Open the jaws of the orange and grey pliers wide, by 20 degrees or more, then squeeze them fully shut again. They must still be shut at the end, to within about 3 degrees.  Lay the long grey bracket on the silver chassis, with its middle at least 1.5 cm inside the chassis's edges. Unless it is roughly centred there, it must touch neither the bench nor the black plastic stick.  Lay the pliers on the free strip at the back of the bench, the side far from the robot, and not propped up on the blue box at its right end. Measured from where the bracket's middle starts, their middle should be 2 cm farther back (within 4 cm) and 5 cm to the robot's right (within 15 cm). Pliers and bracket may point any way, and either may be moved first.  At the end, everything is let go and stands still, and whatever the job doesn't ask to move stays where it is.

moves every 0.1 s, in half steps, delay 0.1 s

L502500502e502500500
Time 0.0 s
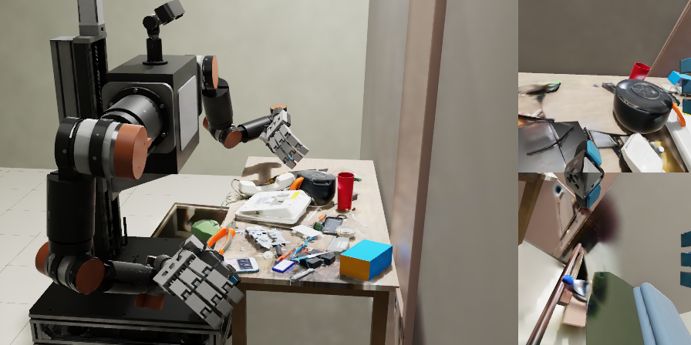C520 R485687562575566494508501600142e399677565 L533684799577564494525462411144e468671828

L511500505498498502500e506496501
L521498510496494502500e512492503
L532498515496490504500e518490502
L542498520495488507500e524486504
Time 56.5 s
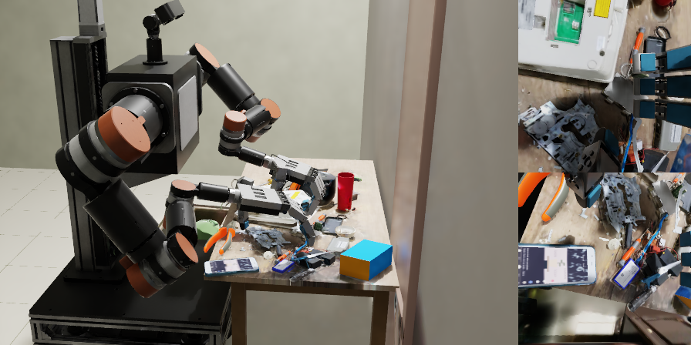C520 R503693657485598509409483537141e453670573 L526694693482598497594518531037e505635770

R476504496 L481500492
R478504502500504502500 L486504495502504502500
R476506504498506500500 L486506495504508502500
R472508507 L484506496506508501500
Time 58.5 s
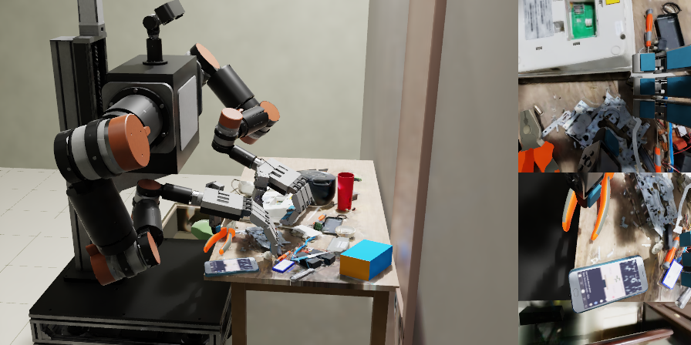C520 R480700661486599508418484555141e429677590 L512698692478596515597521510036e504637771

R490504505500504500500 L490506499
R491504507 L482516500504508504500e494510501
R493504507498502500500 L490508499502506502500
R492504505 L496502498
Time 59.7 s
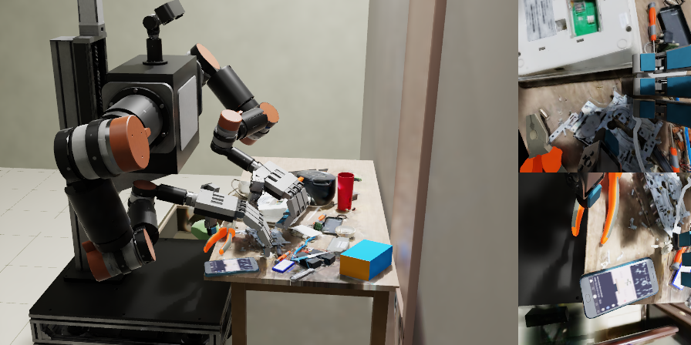C520 R476702663487599507420485558141e426676593 L509701692478595521598521506036e503639771

R500504500 L500504498
R500504502 L500504498502502500500
R500504502 L502504498
R500504500 L502504498502500498500e494514501
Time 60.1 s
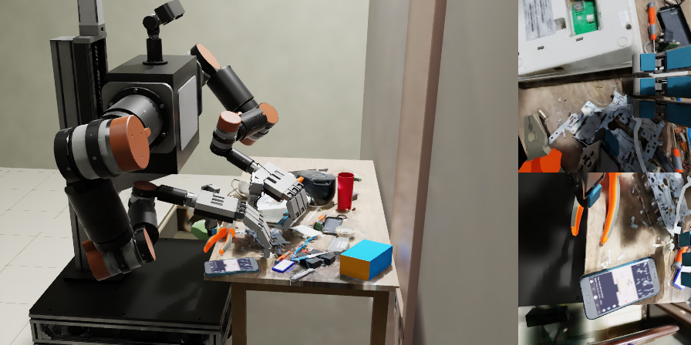C520 R476703663487599506420486558141e425676594 L509702692479595522598521505036e503639771

R500506500 L500504498e492516499
R500506500 L498506498502500500500
R500504500 L500506498
hold
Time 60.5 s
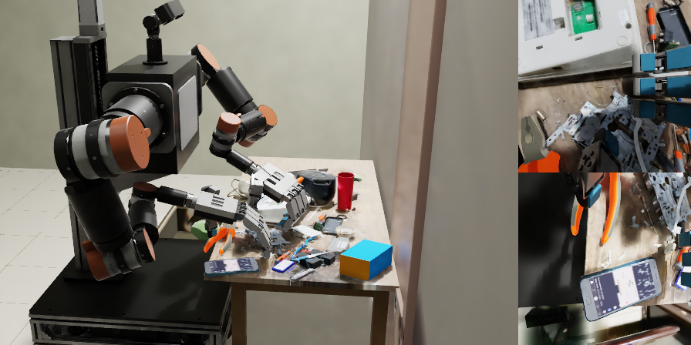C520 R477704663487599506420486558141e425676594 L509703692480595524598519506036e502641770

hold
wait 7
R498500496 L502500502
R497500492
R497500490 L502498504
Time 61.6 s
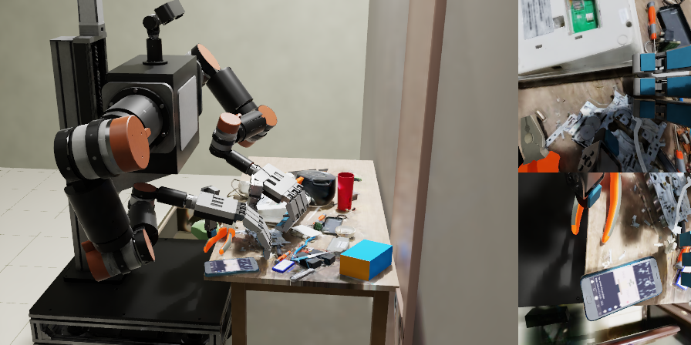C520 R476704663487599506420485558141e425677593 L509703692480595524598519506036e502641770

R497498490 L503496506
R499488492 L502486504
R499478492 L502476500
R503474492 L504468496
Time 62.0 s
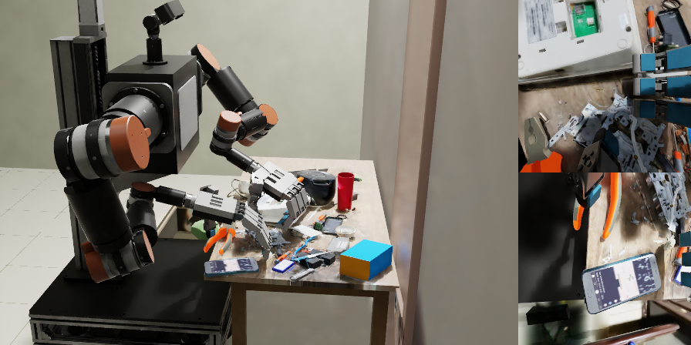C520 R476702661486599506420485558141e425677592 L509701693480595524598520506037e503640771

R505472491 L508464495
R504482496 L506478495
R502494500 L504494498
hold
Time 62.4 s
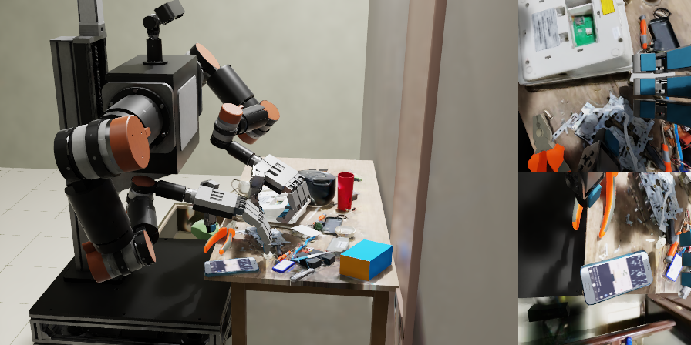C520 R476698659487599506420485558141e426677592 L510696692480595524598519506037e504637770

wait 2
R503502494500502500500e500500498
R516504478504512498500e495502492
R530506457510526495500e487504485
R540510432514536495500e480506478
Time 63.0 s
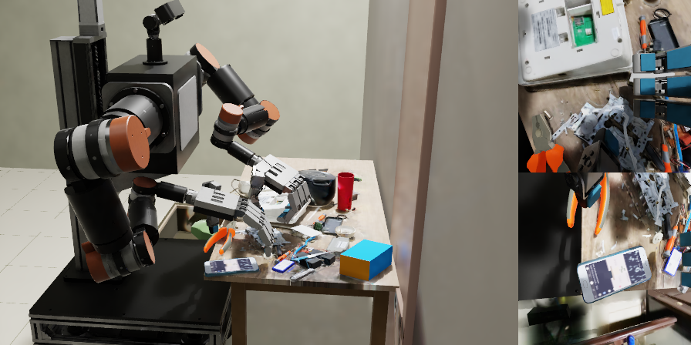C520 R479698656489599510424485563141e425677591 L510696692480595524598519506037e504637770

R546514407517544490500e475508470
R550514387517552484500e471508465
R546512367514556479500e465506465
R538508350512556473500e460506460
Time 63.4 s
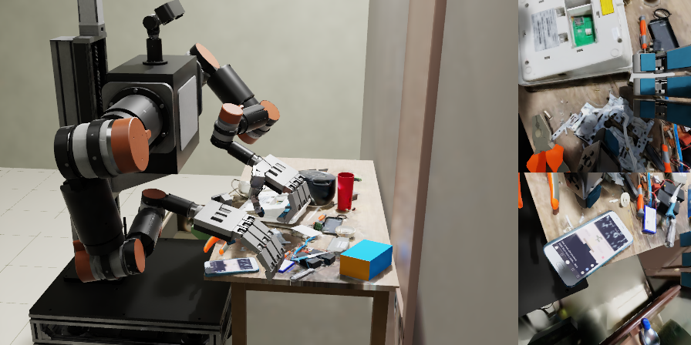C520 R489700635506597525449481584141e420679585 L510696692480595524598519506037e504637770

R525502337507554469500e458504456
R511494332503552466500e456502456
R499486333498546462500e456498458
R485478343493540463500e456496458
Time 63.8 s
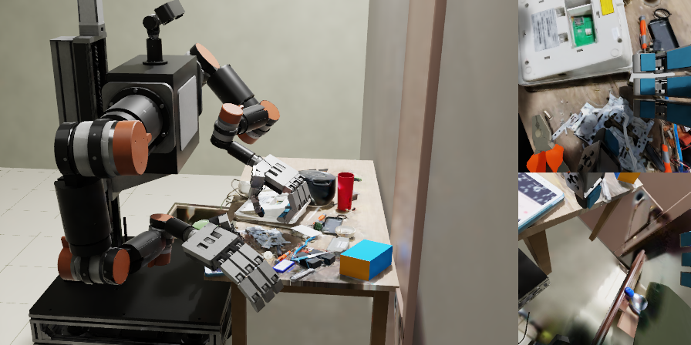C520 R494699600540589522481485597141e411679576 L510696692480595524598519506037e504637770

R475470358489534463500e458494464
R468466376487528465500e463494467
R466468399485520469500e467492471
R469470423486514475500e472492477
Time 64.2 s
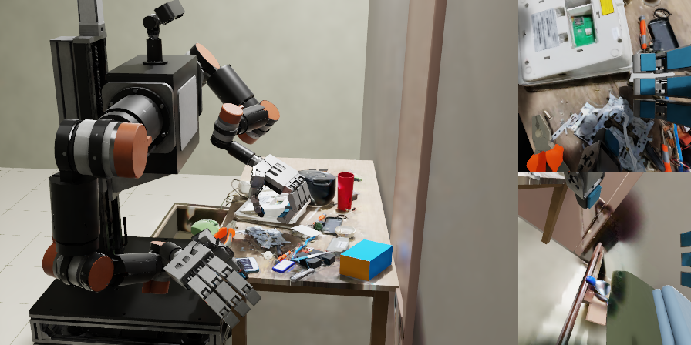C520 R489692571567574503502495600141e403678568 L510696692480595524598519506037e504637770

R475476446488510483500e480494482
R485486469493504491500e489496489
R495496488e494498497
hold
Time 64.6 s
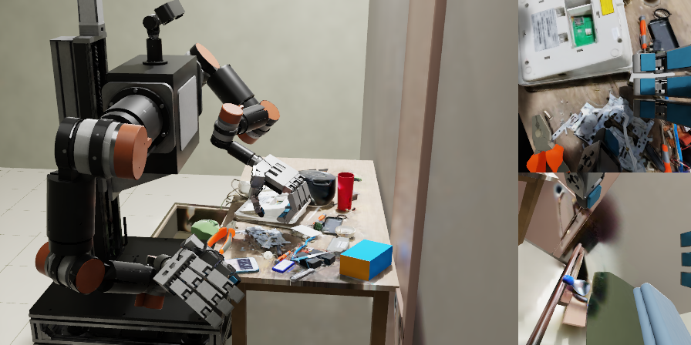C520 R485687562575566494507501600141e399677565 L510696692480595524598519506037e504637770

hold
hold
hold
L491496491498510496540
L484492483493518495540
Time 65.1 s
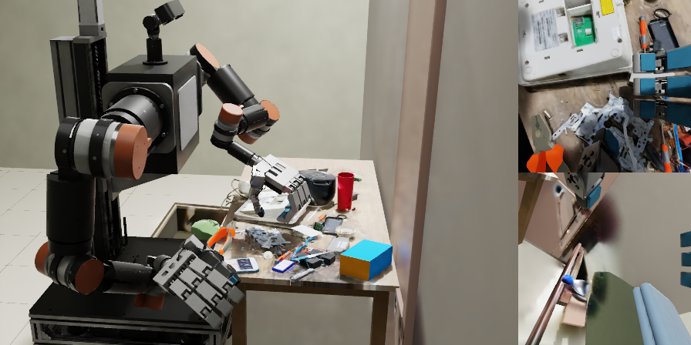C520 R485687561575566494507501600141e398677565 L510696691481595524598519504047e504636771

L484494483492516497529
L484494483494516497513
L484492481493518495506
L486492483491518495500
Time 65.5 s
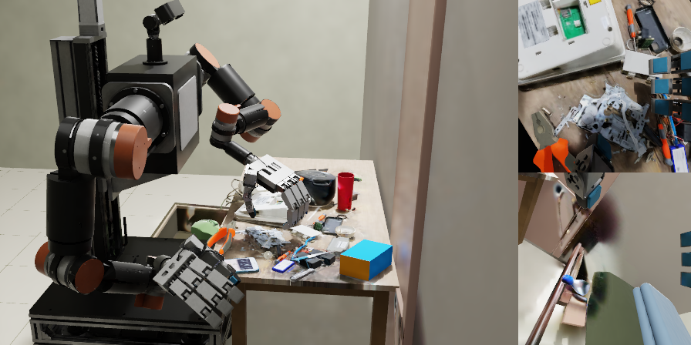C520 R485687561575566494507501600141e398677565 L506694687487597521598515490084e505636772

L485494485493518495500e511480505
L484494483493518495500e510474501
L486492483493518495500
L484492483493518495500
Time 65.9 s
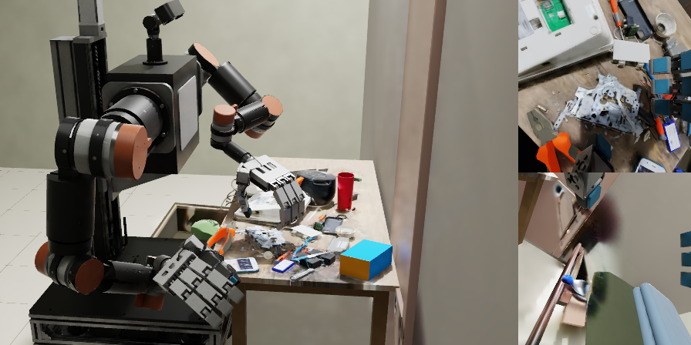C520 R485687561575566494507501600141e398677565 L503692683493598516596511476085e507633774

L484492481491518495500
L484494483494516497500
L483500486496514498540e506480495
L480504484494514499540e503482494
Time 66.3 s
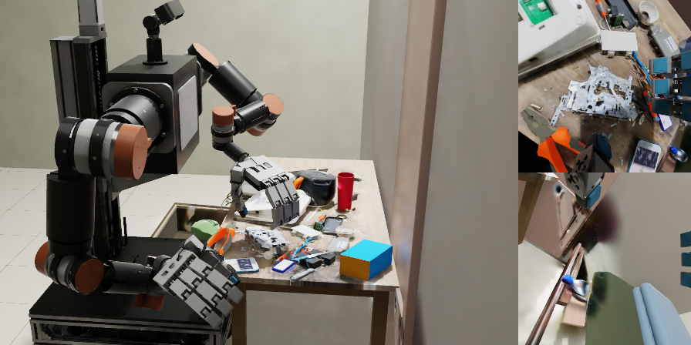C520 R485687561575566494507501600141e398677565 L499691679498599512593507463096e508632775

L483506486494516497532
L481506486496514498516
L481506486496514500507
L478506484494514501500
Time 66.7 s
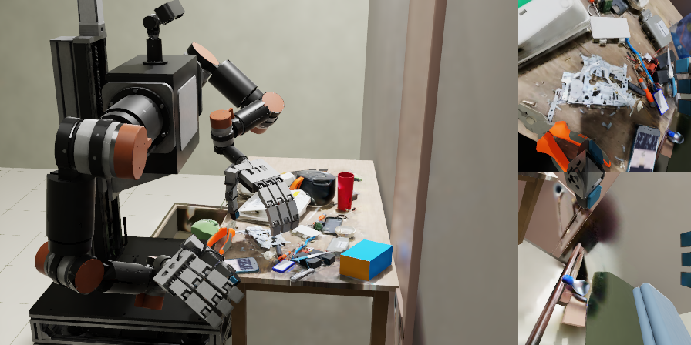C520 R485687561575566494507501600141e398677565 L495692676500600507588504453137e508630775

L481508486496514498500
L481508486496514498500
L481506486494514499500
L479508486494514501500
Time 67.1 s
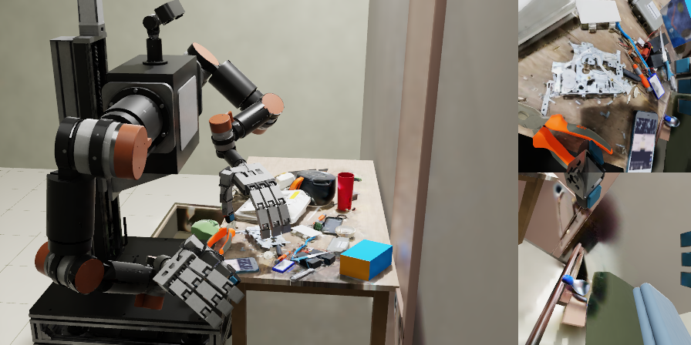C520 R485687561575566494507501600141e398677565 L490693672501600503582501443137e508631776

L478508484496514500500
L481506486496514498500
L481506486494514499500
L483508486496512500500
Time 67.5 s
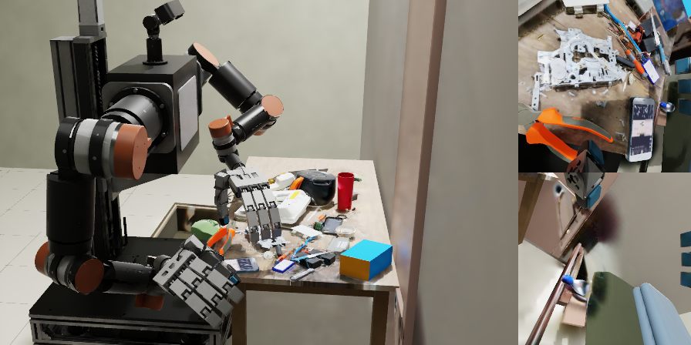C520 R485687561575566494507501600141e398677565 L486694669501600499576498435138e507633776

L483506488496512500500
L483504488496510498500
L487506491498508498500
L487508491496508500500
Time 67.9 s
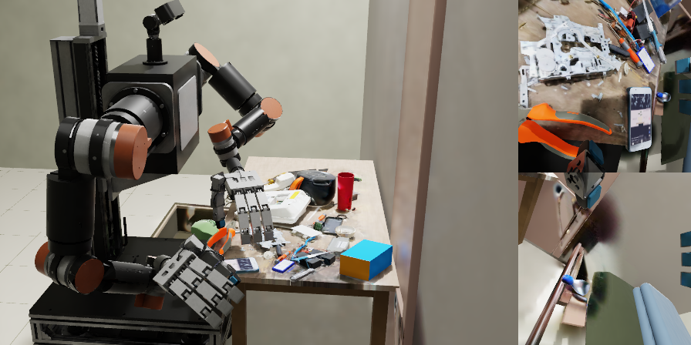C520 R485687561575566494507501600141e398677565 L482695666502600496570496429138e506635776

L491510493496506500500
L492510497498506500500
L492510497
L494510497498504500500
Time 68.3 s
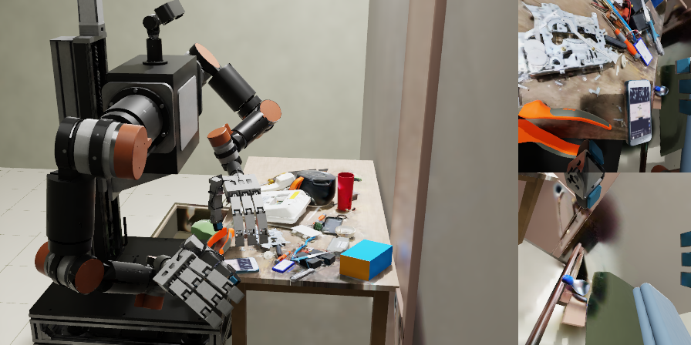C520 R485687561575566494507501600141e398677565 L480697665501600493566494425138e505637777

L494508497498506500500
L496508498
L496506496500502498500e495516507
L494504497498504498500e495518507
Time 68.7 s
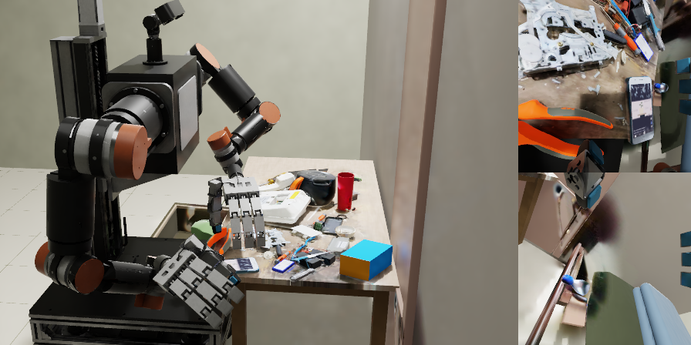C520 R485687561575566494507501600141e398677565 L479699664502600492564493423138e505639777

L494504499
L496506498
L496506498500502500500
L496504498
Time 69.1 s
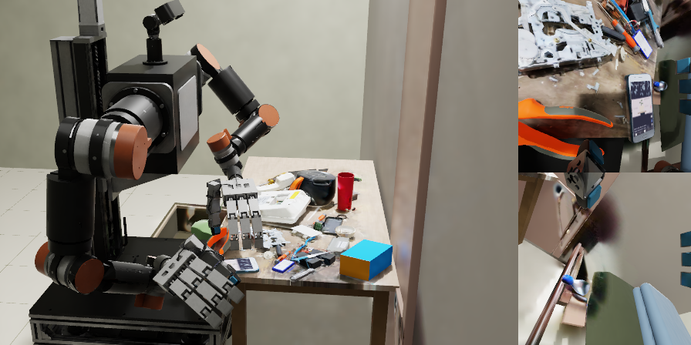C520 R485687561575566494507501600141e398677565 L478700663502600491563492423138e504642777

L498504498498502500500
L498504498
L498504498500502500500
L496502498
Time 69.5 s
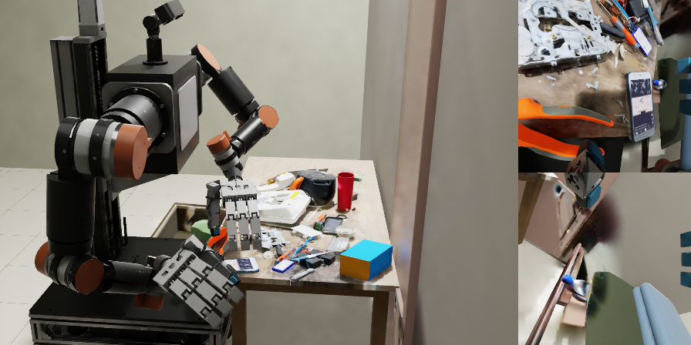C520 R485687561575566494507501600141e398677565 L477701663502600491562492422138e503643778

L496502498500502500500
L496504498
L498504498498502500500
L498504498
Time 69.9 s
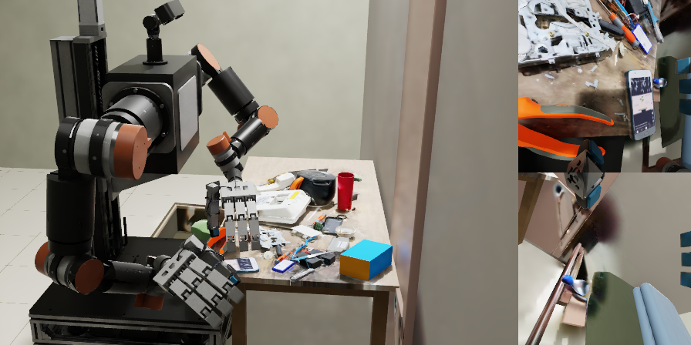C520 R485687561575566494507501600141e398677565 L476701662502600490560491421138e503643777

L498504500
hold
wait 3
L500512500
L502524500
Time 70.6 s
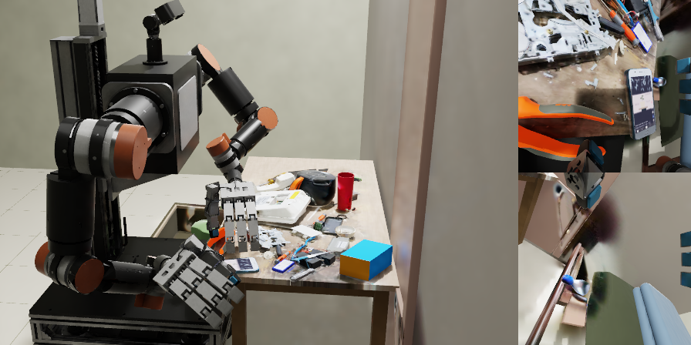C520 R485687561575566494507501600141e398677565 L476702662502599490560491421138e502644778

L502522500
L502518500
L502520500
L498520500
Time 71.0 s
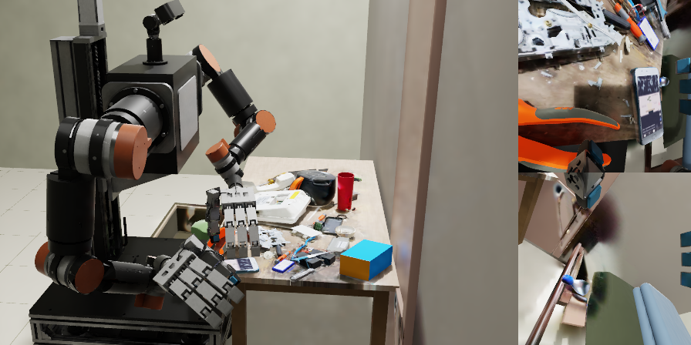C520 R485687561575566494507501600141e398677565 L477707662502599490560491421139e500647778

L496518500
L488510503
L480504506
L481500508
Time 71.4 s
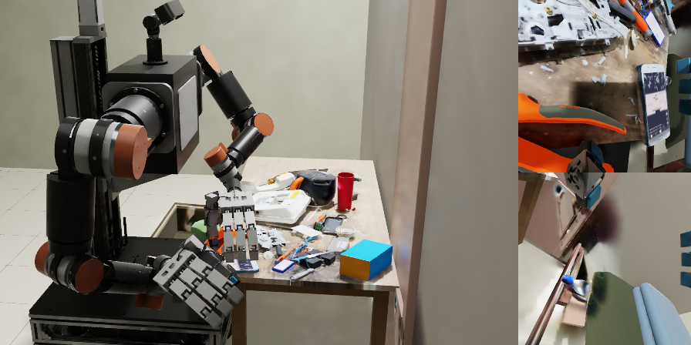C520 R485687561575566494507501600141e398677565 L475709663502599490560491421139e499649778

L483500508
L486502505
L488502505
L506500499
